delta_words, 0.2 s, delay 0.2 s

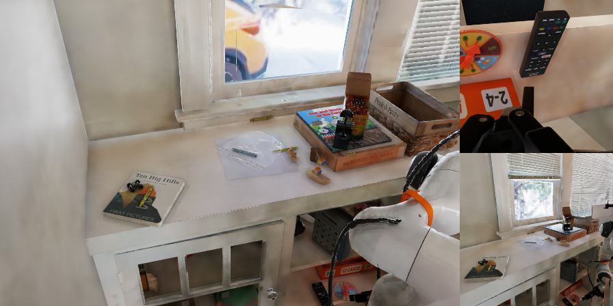R 471 1237 849, -53 74 42, -83 -35 -43, 64. Camera 714, 0 57 82, 100 0 0

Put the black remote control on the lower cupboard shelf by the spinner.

done
